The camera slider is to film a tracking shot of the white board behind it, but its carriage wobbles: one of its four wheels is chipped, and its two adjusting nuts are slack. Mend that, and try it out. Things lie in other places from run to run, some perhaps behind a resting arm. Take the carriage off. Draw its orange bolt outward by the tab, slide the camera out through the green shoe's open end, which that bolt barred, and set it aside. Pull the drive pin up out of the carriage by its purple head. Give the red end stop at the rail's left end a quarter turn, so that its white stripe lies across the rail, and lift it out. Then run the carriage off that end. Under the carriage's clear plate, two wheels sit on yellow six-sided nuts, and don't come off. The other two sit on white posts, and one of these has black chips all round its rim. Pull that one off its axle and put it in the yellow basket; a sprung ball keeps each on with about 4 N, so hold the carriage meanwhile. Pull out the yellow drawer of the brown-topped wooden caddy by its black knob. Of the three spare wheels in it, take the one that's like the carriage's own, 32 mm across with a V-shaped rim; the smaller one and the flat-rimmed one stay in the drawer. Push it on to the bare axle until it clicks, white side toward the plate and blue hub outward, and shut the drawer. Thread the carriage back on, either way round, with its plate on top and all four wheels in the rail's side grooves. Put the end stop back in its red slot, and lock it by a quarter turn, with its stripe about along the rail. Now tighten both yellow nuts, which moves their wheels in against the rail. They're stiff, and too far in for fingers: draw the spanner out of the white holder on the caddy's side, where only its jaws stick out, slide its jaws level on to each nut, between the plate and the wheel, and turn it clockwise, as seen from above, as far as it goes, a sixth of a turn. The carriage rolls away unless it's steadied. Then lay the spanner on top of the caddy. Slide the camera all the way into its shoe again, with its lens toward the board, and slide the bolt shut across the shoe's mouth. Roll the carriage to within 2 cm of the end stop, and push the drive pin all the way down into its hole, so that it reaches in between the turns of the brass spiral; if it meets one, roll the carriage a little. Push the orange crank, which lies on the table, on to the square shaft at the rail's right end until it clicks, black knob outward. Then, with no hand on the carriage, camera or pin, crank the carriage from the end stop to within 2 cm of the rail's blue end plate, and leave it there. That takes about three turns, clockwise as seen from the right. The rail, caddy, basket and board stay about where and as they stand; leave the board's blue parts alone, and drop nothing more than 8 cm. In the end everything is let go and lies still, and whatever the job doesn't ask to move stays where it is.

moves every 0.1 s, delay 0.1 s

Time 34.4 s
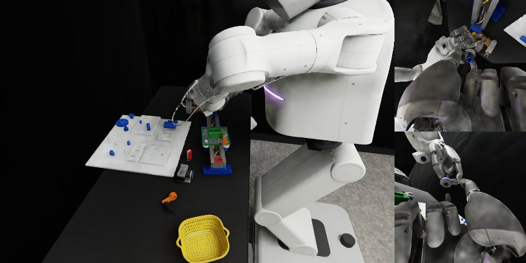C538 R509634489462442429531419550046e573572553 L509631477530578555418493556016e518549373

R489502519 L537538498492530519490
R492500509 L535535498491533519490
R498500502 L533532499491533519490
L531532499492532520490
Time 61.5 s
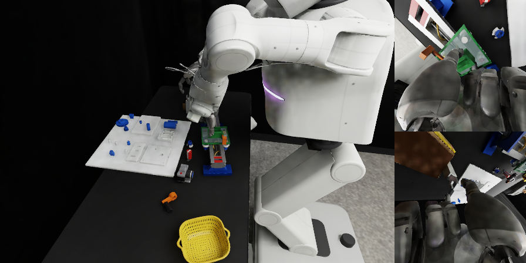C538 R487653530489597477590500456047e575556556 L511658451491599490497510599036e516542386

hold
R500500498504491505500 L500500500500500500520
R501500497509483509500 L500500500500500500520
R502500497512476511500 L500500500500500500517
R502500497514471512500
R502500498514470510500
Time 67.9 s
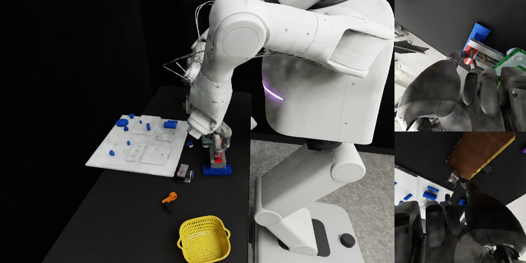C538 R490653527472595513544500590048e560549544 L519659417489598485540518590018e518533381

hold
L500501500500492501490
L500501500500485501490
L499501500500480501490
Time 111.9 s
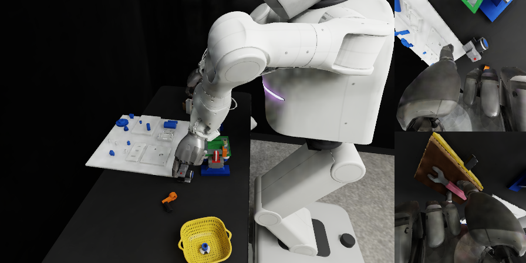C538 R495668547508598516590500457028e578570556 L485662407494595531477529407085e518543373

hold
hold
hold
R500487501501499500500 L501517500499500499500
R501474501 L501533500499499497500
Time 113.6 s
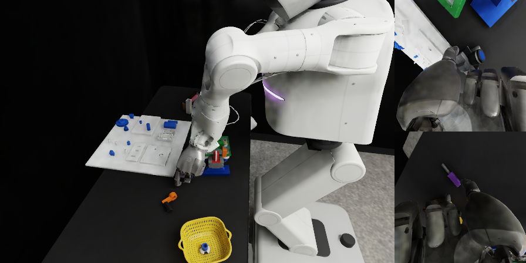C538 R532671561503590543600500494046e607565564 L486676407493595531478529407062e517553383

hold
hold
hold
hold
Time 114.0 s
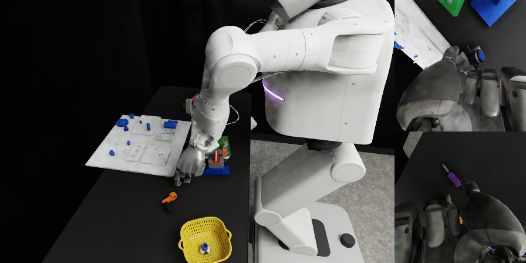C538 R532671562503590543600500494046e606565564 L486676407493595531478529407062e517552383

hold
R500511499500500500480 L499488500
R501523499499500500480 L499477499
R501524498499500500494 L491463493500508500490
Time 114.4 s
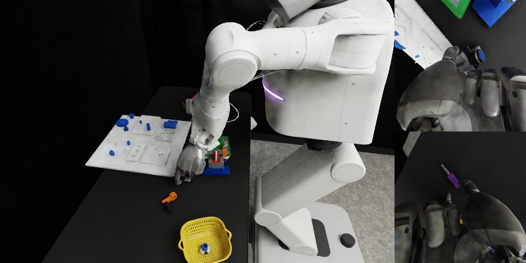C538 R532675562503590543600500494032e604566564 L486673407493595532478530407062e517548383

R500520499 L484454488500516500490e504448502
R500511499 L489454491500526497490e507446506
R500503499 L497458498501534493490
R500500500500500501473 L502466500502535490490
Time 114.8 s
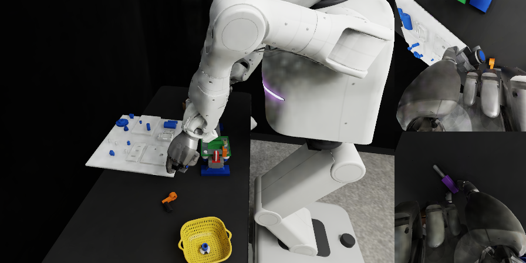C538 R532681561503591542600500494027e598568563 L482653404512594532446533422062e519528383

R500500500500500501473 L506471502502535488490
R500500500500500500491 L510476504504534486490
R500500500500500500491 L511479505506533486490
R500500500500500500491 L515482506508534487490
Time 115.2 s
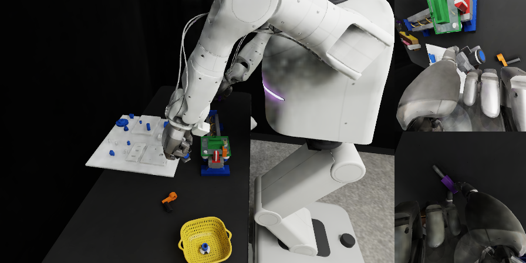C538 R532681562502591542600500494013e599568563 L487642406546586522423551461062e522518384

L516483507510534488490
R500487499 L518485508511534492490
R500473498 L520487509513534495490
R496465480493500499491 L522489510514533499490
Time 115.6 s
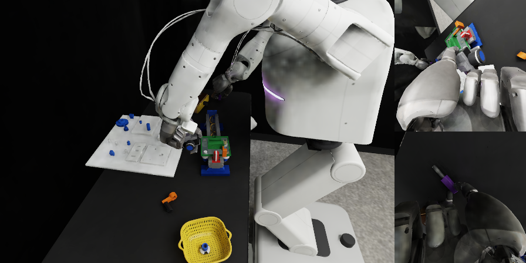C538 R532677561503591542600500494013e602567563 L494636409563577508422563507062e523517383

R494463461485499498491 L523491511514533504490e503498484
R492464450474498498491 L523492513513534509490e505494481
R491466444466497498491 L524493513513533512490
R490468442464496499491 L525496514511533513490
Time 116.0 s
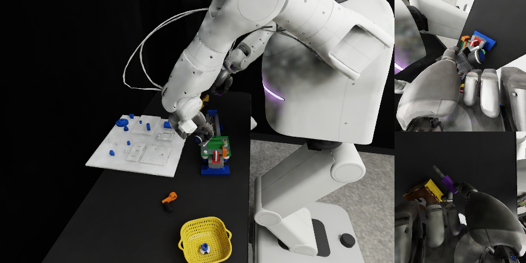C538 R530662542505599513600495498013e610564564 L504633414556582491435550558062e524515380

R491470440463497500491 L526498515509533514490
R490473439463498502491 L529502517507534513490e504492508
R490475439463498503491 L530505518505535512490e502494514
R491477438465498504491 L534514521503533509490
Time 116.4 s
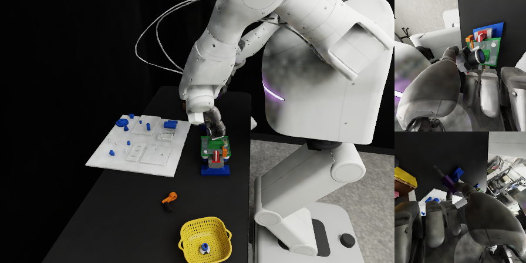C538 R524648512504586450600499505013e606565564 L518633422527594478473529592062e525512385

R492480436466499504491 L538522524502532505490
R492483435468501504491 L532530521501518502490
R491486434471502505491 L524535517500503500490
R492492436480502504491 L515529510e488529503
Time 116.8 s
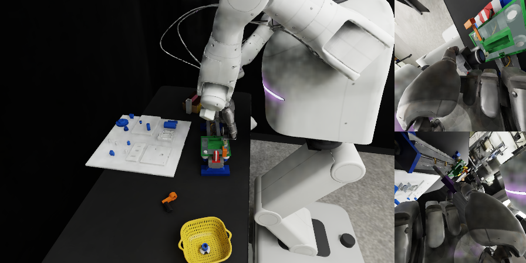C538 R520639484497552415600508501013e593570561 L531645431515595474497527596062e523518396

R493496437487501502491 L508522506e490524494
R493501451493501501491 L502511502
R495507466e485518487 L501503500
R497505483e495511494
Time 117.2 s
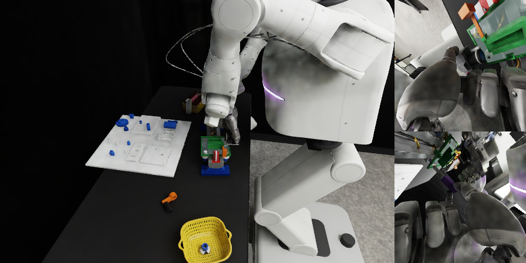C538 R517639465494542409599511498013e582578556 L533651432516595474498527596062e520525397

R500502496
hold
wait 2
L494501502499499501490
L488501503498498501490
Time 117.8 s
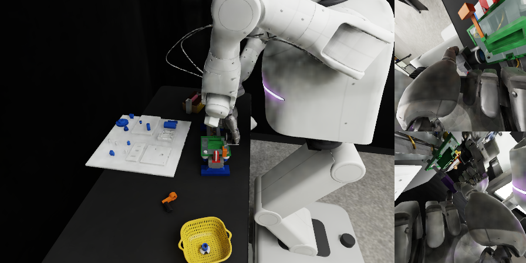C538 R517640462494542409599510498013e581580554 L533651432515595473497527596062e520525396

L490501502
L492501501e497505490
L494501500e497505489
L494500499
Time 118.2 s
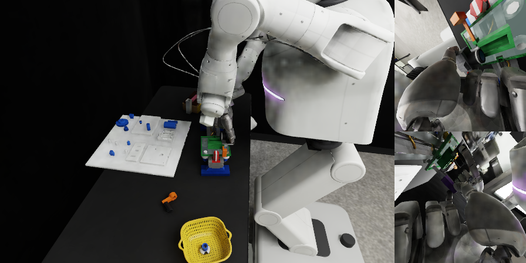C538 R517640462494542409599510498013e581580554 L529651433515595472496528596062e519526395

L488500500
L481501500
L476501500
L475501500
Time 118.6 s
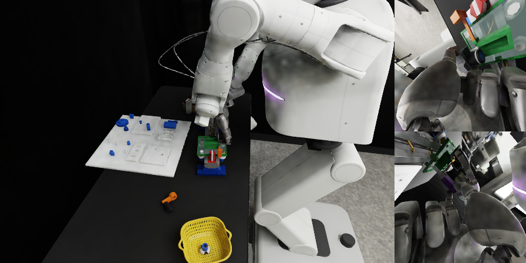C538 R517640462494542409599510498013e581580554 L524651433516595472497529596061e519527394

L500500500500500500460
L500500500500500500460
L498499500500501499460
L502500500500500500460
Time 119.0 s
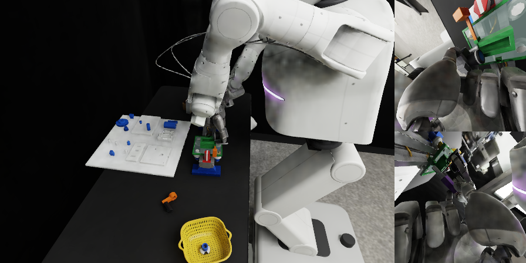C538 R517640462494542409599510498013e581580554 L522651433516595472497529596059e519528394

L502500500500500500460
hold
hold
L500500500502503500490
L500501499504506501490
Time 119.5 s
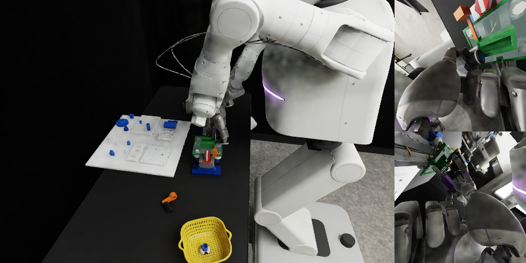C538 R517640462494542409599510498013e581580554 L522651433516595473498528596059e519528394

L501501498504506502490
L501500498504505502490
L499500499503503501490
L499501500
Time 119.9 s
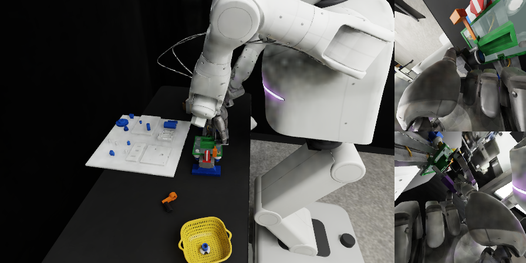C538 R517640462494542409599510498013e581580554 L522651433511597477505523597059e519528393

hold
hold
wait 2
L498501499
L497501499500499501490
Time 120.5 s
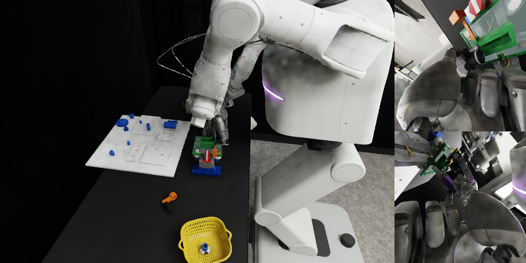C538 R517640462494542409599510498013e581580554 L522652433511597478506522597059e519528393

L496500499
L494500500
L494500500
L496500500
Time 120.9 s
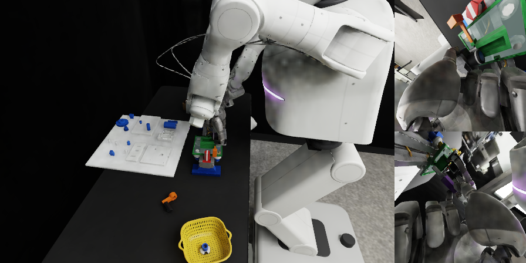C538 R517640462494542409599510498013e581580554 L520652433510597478505522597059e519528393

L497500500
hold
hold
hold
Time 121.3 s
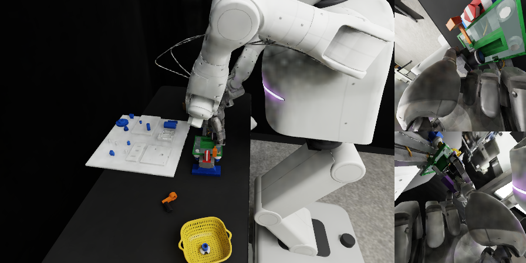C538 R517640462494542409599510498013e581580554 L519652433510597478505522597059e518528393

L497500500
L493500501
L491500501
L492500501
L492500501
